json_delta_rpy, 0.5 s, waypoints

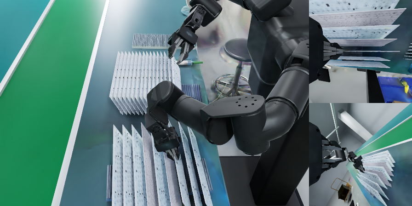R 344 7 388, 37 88 -30, -81 15 -56, 29. L 351 254 138, -35 -3 -94, -93 -8 35, 3. Camera 431 902 983, -1 -74 -67, -100 1 0

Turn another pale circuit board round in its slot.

{"right": {"position": {"x": 0.0, "y": 0.0, "z": 0.1}, "rotation": {"roll": 0.0, "pitch": 0.1, "yaw": -0.1}, "grip": 0.28}, "left": {"position": {"x": -3.5, "y": -0.5, "z": -10.4}, "rotation": {"roll": -0.1, "pitch": 0.4, "yaw": 0.0}, "grip": 0.00}}
